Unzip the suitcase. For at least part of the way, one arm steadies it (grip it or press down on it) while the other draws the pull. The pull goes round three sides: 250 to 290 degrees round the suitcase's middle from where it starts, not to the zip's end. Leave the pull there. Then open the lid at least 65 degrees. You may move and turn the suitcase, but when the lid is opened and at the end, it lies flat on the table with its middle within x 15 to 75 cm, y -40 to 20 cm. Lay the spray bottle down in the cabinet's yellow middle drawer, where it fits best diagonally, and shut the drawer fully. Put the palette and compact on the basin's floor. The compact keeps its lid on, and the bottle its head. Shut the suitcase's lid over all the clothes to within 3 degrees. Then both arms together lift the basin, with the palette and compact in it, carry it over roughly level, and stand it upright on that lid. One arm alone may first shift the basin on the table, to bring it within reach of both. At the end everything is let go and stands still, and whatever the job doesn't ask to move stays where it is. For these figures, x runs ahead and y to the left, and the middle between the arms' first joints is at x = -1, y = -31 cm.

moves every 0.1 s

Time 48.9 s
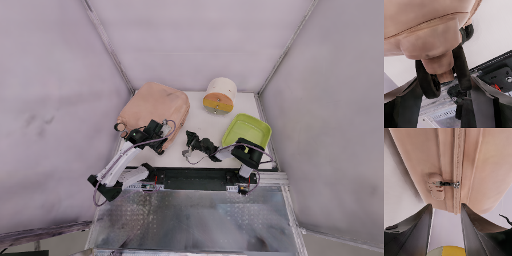C561 R491711358417517553486401509032 L445695334506590544577524441052

R500498500 L492507481490508506490
R500498500 L492507481490508506490
R500498500 L492506481490508506490
R500498500 L492507481490508506490
R500498500 L492507481490508506490
R500498500 L492507481490508506490
R500498500 L492506481490508506490
R500498500 L492506481490508506490
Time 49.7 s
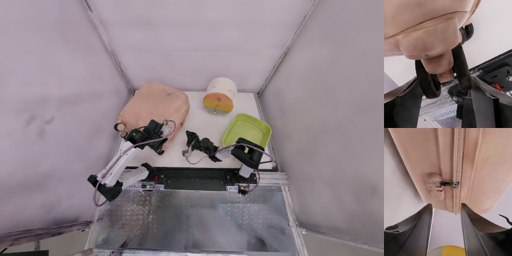C561 R491711358417517553486401509032 L445695334506590544576525440053

L492507481491507506490
L492507482491506505490
L492506482491506505490
L492507482491506505490
L492507482491506505490
R497499507 L494506485494500504490
R494498514 L496505488496495502490
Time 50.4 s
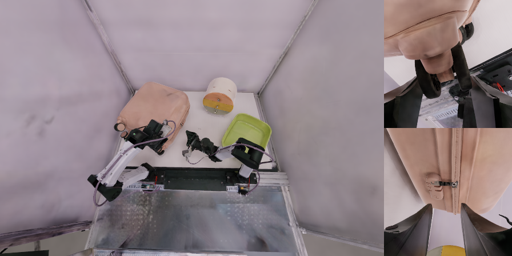C561 R491710358417516553486401509032 L445695334505590544575525439053

R494497514 L496505488496495502490
R490497517500498500500 L497505491498491501490
R491502519 L499504492500488499490
R491507520499497498500 L500504494501485498490
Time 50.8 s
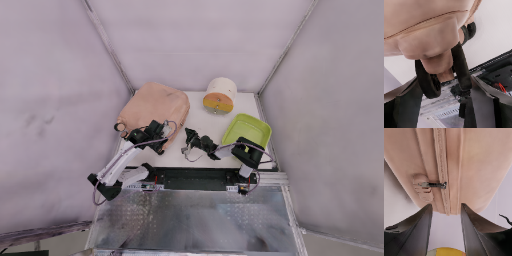C561 R489706362416512554490401507032 L445695334503589545575528439053

R492510515498497497500 L500504494500485497490
R492512512498497496500 L501504495501484495490
R492510511498497497500 L502504497501483494490
R492509512499498497500 L503503498502482494490
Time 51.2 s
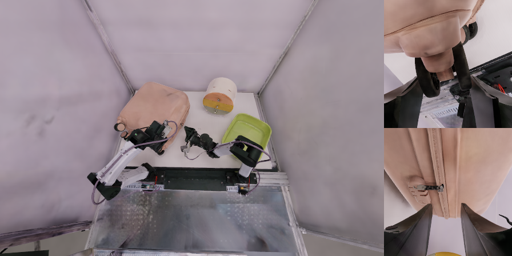C561 R488705364416511553491401507032 L445695334501589546577529443052

R493511514498498496500 L504503499503481493490
R493511514498498496500 L504503501504481493490
R493510513499498496500 L505503502504482493490
R495511510499498496500 L505503501503484493490
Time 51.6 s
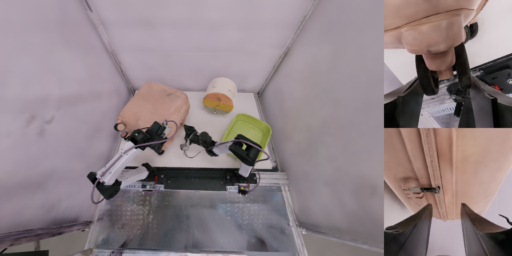C561 R487705367415511552492401507032 L445695333498588547579530447050

R496513507498498495500 L504503501503485493490
R497513506498498495500 L505503501502486493490
R497513507498499495500 L505503501502486493490
R497512507499499496500 L505503501502486493490
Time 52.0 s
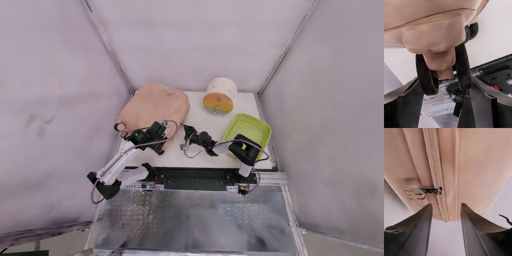C561 R486705367415511552491401507032 L445695333498588547580530447050

R497511507499499496500 L505503501502486493490
R497511507499499496500 L505503501502487493490
R497510507499499496500 L505503501502487493490
R497510507499499496500 L505503501502487493490
R498510507499499496500 L505503501502487493490
R498510507499499496500 L505503501502487493490
R497510507499499496500 L505503501502487493490
R497510507499499496500 L505503501502487493490
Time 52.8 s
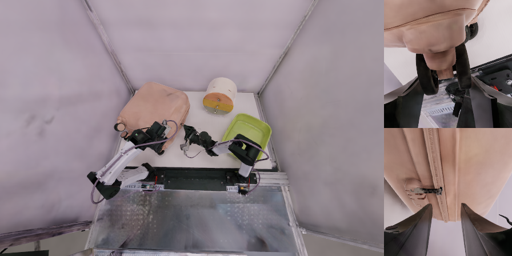C561 R486705367415511552491401507032 L445695333498588547580529448050

R497510507499499496500 L505503501502487493490
R497510507499499496500 L505503501502488494490
R497510507499499496500 L505503501502488494490
R498510506499499496500 L505503501502488494490
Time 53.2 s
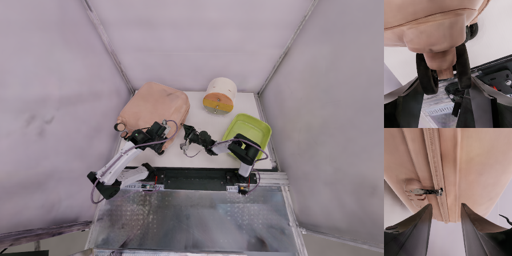C561 R486706368415513551490401508032 L445695333497588547581530449050

R499509503499499497500 L505503501502489494490
R500506500 L505503501502489494490
R499503499 L505503501502489494490
L505503501502489494490
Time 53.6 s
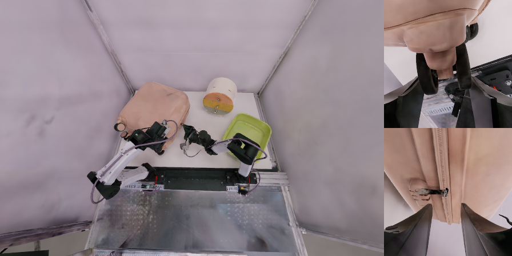C561 R486708369415514551488401509032 L445695333497588547581530449050

L505503501502489493490
L505503501502489493490
L505503501502489493490
L505503501502489493490
L505503501502489493490
L505503501502489494490
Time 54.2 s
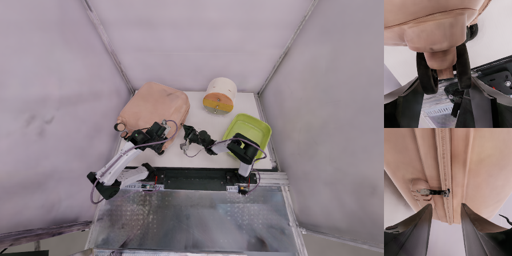C561 R486708368415515551488401509032 L445695333498588548582529450050

L505503501501490494490
L505503501501490494490
R496500503 L505503502501490494490
R492501506 L505503502501490494490
R490501508 L505503502501490494490
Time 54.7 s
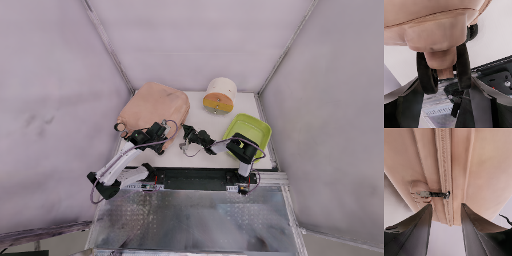C561 R484709369415515550488401508032 L445695333497588548582529450050

R490501507 L505503502501490494490
R492500505 L505503501501490494490
R493500505 L505503501501490495490
R493501505 L505503502501491495490
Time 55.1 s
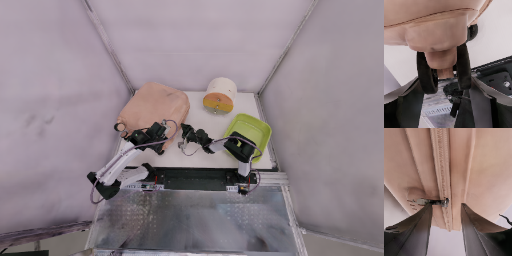C561 R482709371415514550488401508032 L445695333497588548582529451049

R493502505 L505503502501491495490
R495502503 L504503501501491495490
R497501501 L505503501501492495490
L505503502501492495490
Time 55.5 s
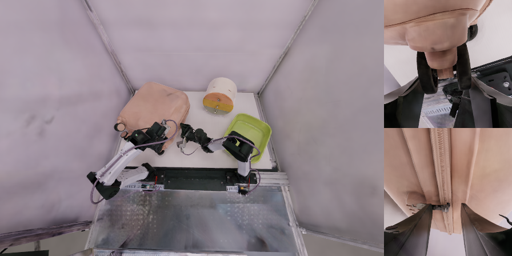C561 R480709372415515550488401508032 L445695333497588548583529452049

R499500500 L505503502501492495490
R499499500500500500468 L505503501501492495490
R499499500500500500468 L504503502501492495490
R499499500500500500480 L504503502501492495490
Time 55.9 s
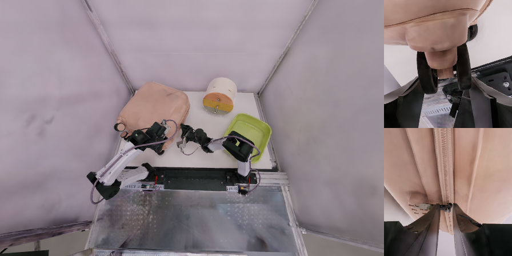C561 R481710372415515550487401509013 L445695333497588548583529452049

R499497500501500500489 L505503502501492495490
R499497500501500500489 L505503502501492495490
R499497500501500500489 L505503502501492495490
R499497500 L505503502501492495490
R499497500 L505503502501492495490
R499497500 L505503502501492495490
R499497500 L505503502501492495490
R499497500 L505503502501492495490
R499497500 L504503502501492495490
R505498511500498499490 L505503502501492495490
R510499523499496497490 L505503502501492495490
R515499534500495497490 L505503502501492495490
R517499540500496497490 L504503502501492495490
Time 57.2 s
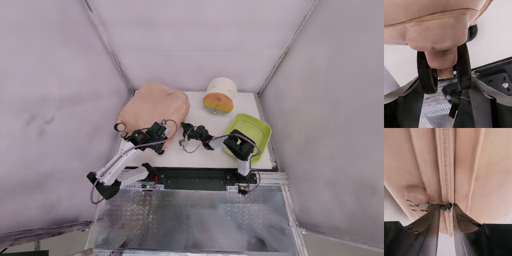C561 R482710376412517544485401509013 L445695333497587548583529453049

R520498545 L504503501500493496490
R521498549501501499490 L503503501500493496490
R523498552501504500490 L503503500500494496490
R525498555501506500490 L502503500500494497490
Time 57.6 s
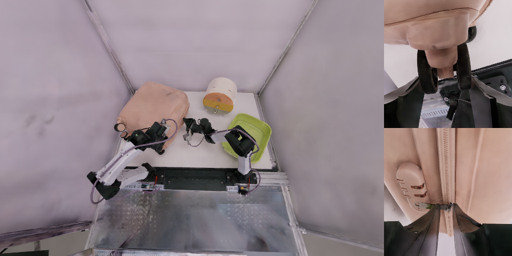C561 R486710386409518538484402508013 L445695334498587549584528454049

R526498556501508500490 L502503499499495497490
R528498557501508499490 L501503498499495498490
R529498557502508499490 L501503498499495498490
R530498557502506499490 L500503498499495498490
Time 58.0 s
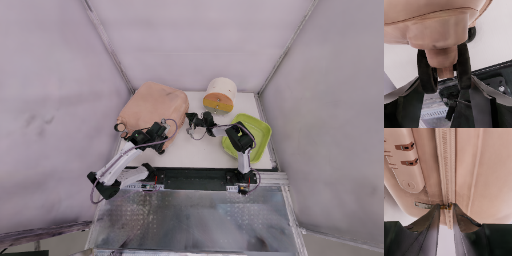C561 R490710397408518535484402508013 L446695334498587550585528455049

R525498545502507499490 L500503498499496498490
R523498543502505499490 L500503498499496498490
R522498540502504499490 L500503497499496498490
R521498541502502499490 L500503498499496498490
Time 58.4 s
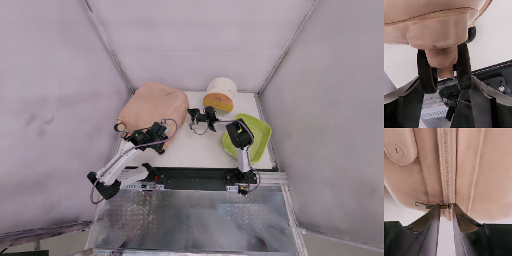C561 R493710406407517532484402507013 L446695334498587550585528455049

R519498534502504499490 L500503498499496498490
R514498529502505499490 L500503498499496498490
R511498526501505499490 L500503497499496498490
R510498527501505500490 L500503497499496498490
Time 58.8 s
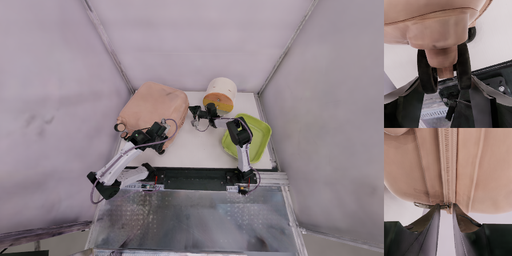C561 R495710412406517530484402507013 L446695334498587550585528455049

R509497526502505500490 L500503497499496498490
R507498523502505500490 L500503498499496498490
R505498521502505499490 L500503498499495498490
R504497520502504499490 L500503498499496498490
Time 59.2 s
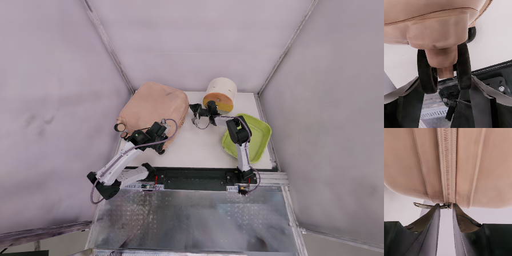C561 R496710416406517530484401507013 L446695334498587550585528455049

R504497517501504499490 L500503498499496498490
R504497514501504500490 L500503498499496498490
R504498510501504500490 L500503498499496498490
R504498509502504500490 L501503497499496498490
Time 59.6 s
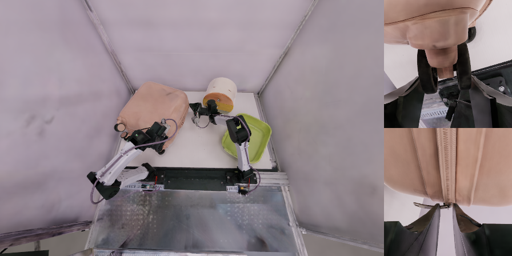C561 R496710418406518530484402507013 L446695334498587550585527455049

R504497509502504500490 L501503497499496498490
R504498509502504500490 L500503498499496498490
R504498509502504500490 L500503498499495498490
R504497509502504500490 L500503498499496498490
R504497509502504500490 L500503498499496498490
R503498509501504500490 L500503498499496498490
R504498509501504500490 L500503498499496498490
R504498509501504500490 L500503497499496498490
R504498509502504500490 L500503497499496498490
R504497509502504500490 L500503497499496498490
R504498508502504500490 L500503498499496498490
R504498508502504500490 L500503498499496498490
R503498508502504500490 L500503498499496498490
R504498508502504500490 L501503497499496498490
R504498508502504500490 L501503497499496498490
R504497508502504500490 L500503498499496498490
R504498508501504500490 L500503498499496498490
R504498508501504500490 L500503498499496498490
R504498508502504500490 L500503497499496498490
R504497508502504500490 L501503497499496498490
R504498508502504500490 L500503498499496498490
R504497508502504500490 L500503498498496499490
R503500497500504500490 L493504492495499500490
R503502487499503500490 L487506486491503501490
R505503481498505500490 L481506483488509505490
R508503477498506499490 L475506480486515509490
R511503471496508499490 L466505480485520516490
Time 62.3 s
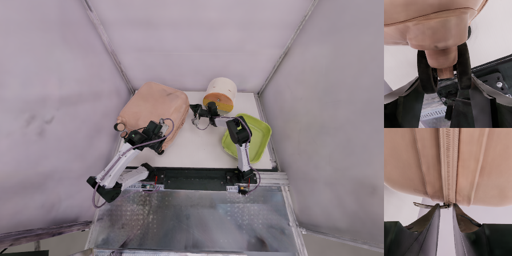C561 R497710414407517534484401505013 L444695333504589546585521451049

R511504465496509499490 L460504482485523520490
R510504458495510499490 L454503485485524522490
R508504455495510500490 L451501488486525522490
R505504453495510500490 L449500493489526522490
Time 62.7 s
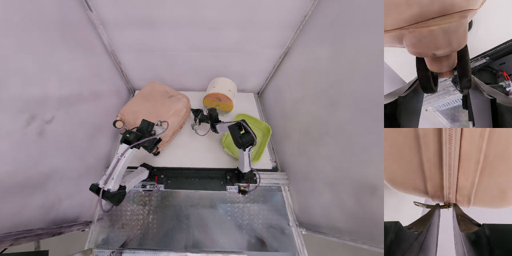C561 R500710404411518542483402506013 L436695330503593538576523439049

R503503452495510500490 L449499498492526521490
R501503451495510500490 L449498505495527520490
R500504450495510501490 L450497510498528518490
R499503450496510501490 L450497516501530517490
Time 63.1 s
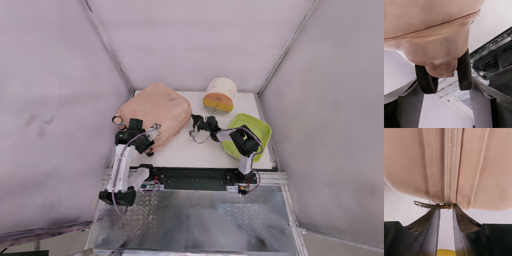C561 R500710391416520551482402508013 L424695329500594533564525428049

R498503450496510501490 L451495522504531515490
R496503450496510501490 L452494529508531515490
R495503451496510502490 L452492535511530514490
R493503451496509502490 L452490543517526516490
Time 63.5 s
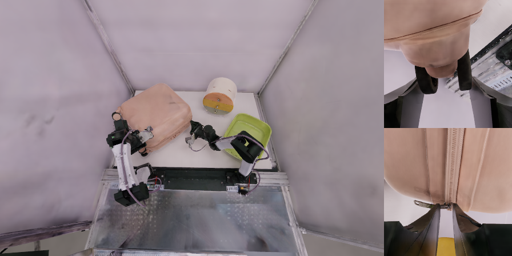C561 R498710378422520560482402510013 L413695330502594535551529419049

R492503451496509502490 L451487551523522517490
R490503452497508502490 L453485556528518520490
R489503453497508502490 L455483561533515521490
R490502458497506502490 L460482561535513523490
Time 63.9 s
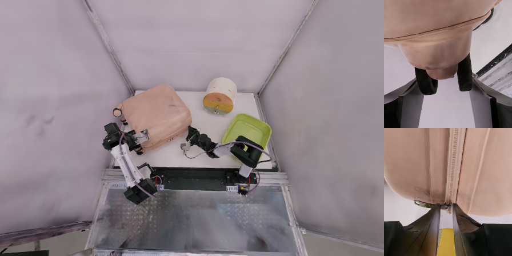C561 R494710367429520568483402511013 L404695334497589546538543418049

R491501462497505502490 L465481561536512523490
R500500500500500500490 L500500500500500500490
R500500500500500500490 L500500500500500500490
R500500503 L508501490493499495490
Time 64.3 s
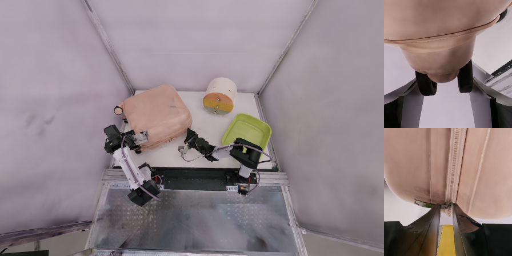C561 R493710364431520570483402512013 L402695336493586551534550421049

R499499498 L506500492496499497490
R499499498 L506501493497499498490
R499499498 L505501494497499498490
R498500496498499501490 L503498500500498498490
R498500493497499502490 L500494506503497498490
R497500491497500502490 L497490512507497498490
R498500490496500503490 L495486517509498499490
R497501488496501503490 L494482522512500501490
R496502485496500502490 L492477528515502503490
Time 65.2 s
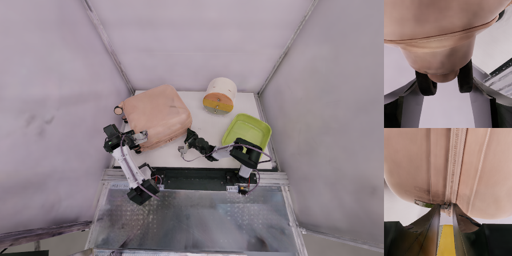C561 R493710364432521570483402512013 L402695336494586550535549420049

R493502479496501502490 L487476533520505506490
R490501474496502503490 L483475538524508509490
R489501472496503503490 L482475541529510512490
R489501474497502503490 L482475542532512513490
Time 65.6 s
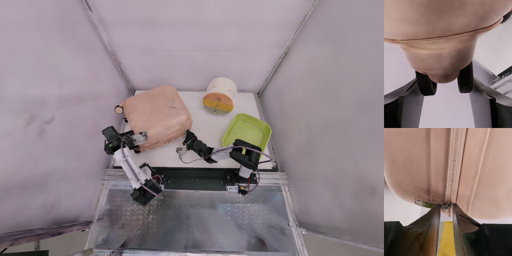C561 R491710360435521573483402513013 L400695338491581557530557424049

R489500476497501503490 L485474542534513513490
R488500477497501503490 L487474542534514512490
R487500478498501503490 L489475541534514512490
R487500479498501503490 L490476539533514511490
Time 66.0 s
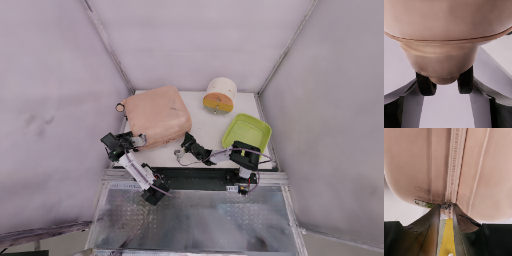C561 R490710356437521575484402514012 L396694342487566574520575437048

R487499480498500503490 L493477537533515509490
R487499480498500503490 L496478534532516508490
R488499481498500503490 L498479531531516507490
R488499481499501504490 L501480528530517506490
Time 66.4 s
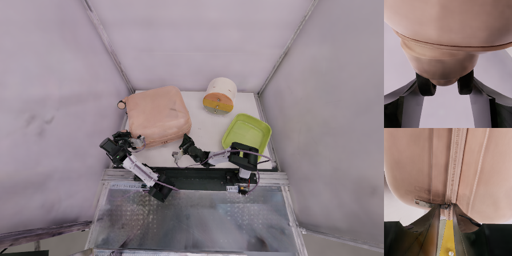C561 R487710353438522576484402515012 L392692347488546588510589455048

R488499481499501504490 L503482527529518505490
R487499481499502504490 L504483526528518504490
R487498481499502504490 L504485525525519503490
R486498481499502504490 L504487524523521502490
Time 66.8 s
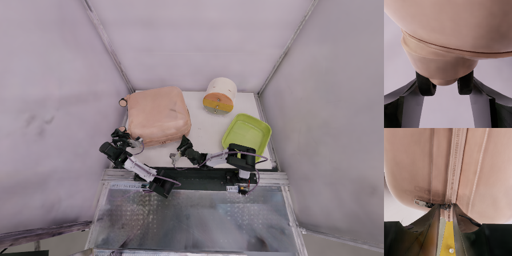C561 R485710350441521578485402514012 L389691352494525597502597476048

R486498481499502504490 L504488523520522501490
R487498481499502504490 L505490522518522500490
R488498483499501503490 L506491519514520500490
R489498484498501503490 L508492517510517500490
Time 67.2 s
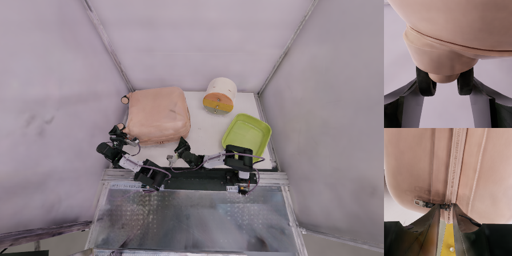C561 R481710347442520579485402515012 L387690358508510599499599490048

R490498485498501503490 L509494514507515499490
R491498485499501503490 L509495512505514499490
R491498485499501504490 L509497512504514499490
R491498485499501504490 L509496512504514499490
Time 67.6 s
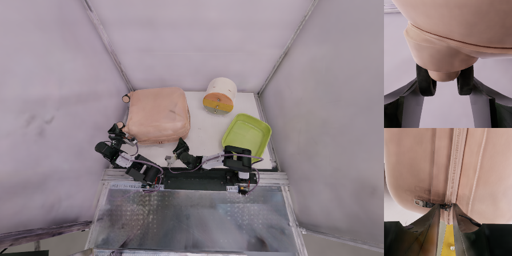C561 R480710346444521580486402515012 L386689360515506599498600494048

R491498486499501504490 L509496511503513499490
R493498487499500503490 L510496509502511499490
R494498488499500503490 L510497507501509499490
R495498489499499503490 L510499505501507498490
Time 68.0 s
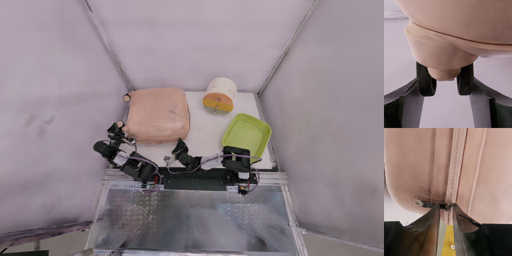C561 R479710345445521581486402515012 L385689362519505598498600496048

R495498489499499503490 L510499505500507498490
R495498489499499503490 L510499505500507498490
R495498489499499503490 L510499505500507498490
R495498489499499503490 L510499505500507498490
R496498490499499503490 L510499505500507498490
R506499497498497502490 L509500503500506498490
R516500504497496500490 L509501502499505498490
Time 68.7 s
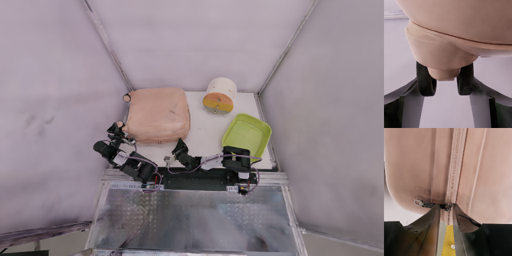C561 R479710345444521580486402515012 L385689362520505598498600496048

R527501510498494499490 L508502500499504498490
R538501516498492498490 L507502499499503498490
R540501520499487499490 L507502499499503499490
R541501526500483499490 L507502499499503499490
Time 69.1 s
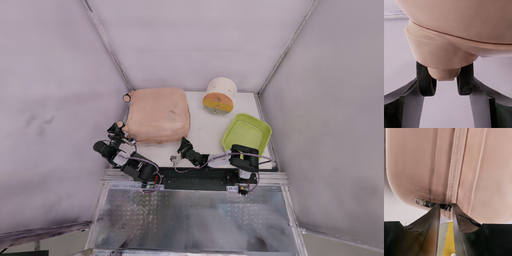C561 R486710348434523572483403516012 L385689362519505598498600495048

R537500532500480499490 L506502500499503499490
R533499536499478499490 L506502500500503499490
R524498538498476496490 L505501501500503499490
R518497538497475495490 L505502501500503498490
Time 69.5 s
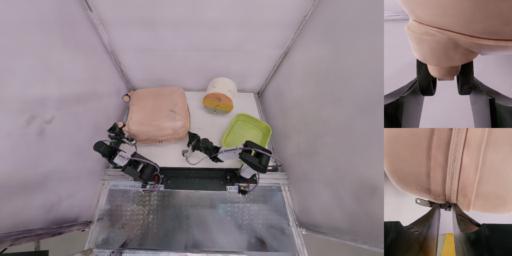C561 R495710359421526556479404515012 L386689361520506598499600495048

R509496536498474494490 L504502501500503498490
R502495535499474494490 L504502501
R496495535501478496490 L504502501
R493495535502482498490 L504502501
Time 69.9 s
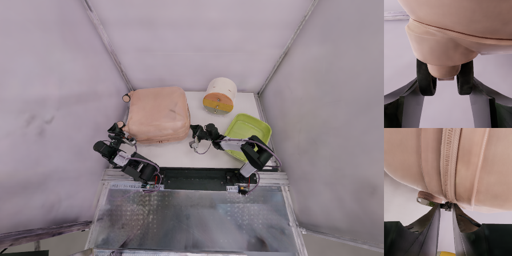C561 R498710372413533538471405515012 L386689361520506598499600495048

R492495535503487500490 L504502501
R492495536503491500490 L504502501
R492495538503496501490 L504502501
R493495540503499501490 L504502501
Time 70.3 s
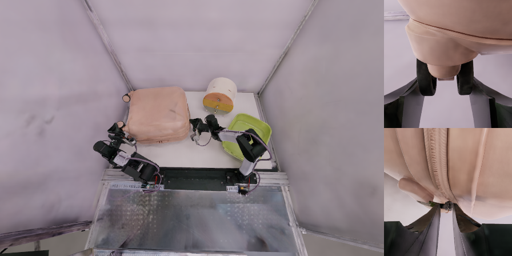C561 R497710383411533532470406513012 L386689361520506598499600495048

R494495542503501501490 L504502501
R495495544503502501490 L504502501
R495495544503501501490 L504502501
R496496545503500502490 L504502501
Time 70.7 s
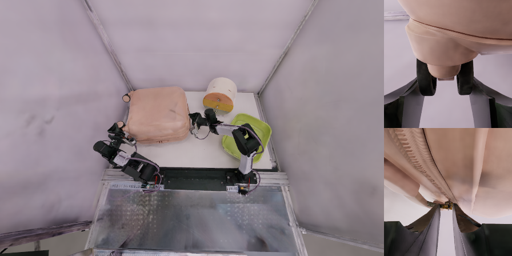C561 R495710395411533533470405512012 L386689361520506598499600495048

R496496545504499503490 L504502501
R496496545504498505490 L504502501
R496497545504498504490 L504502501
R497497545504499503490 L504502501
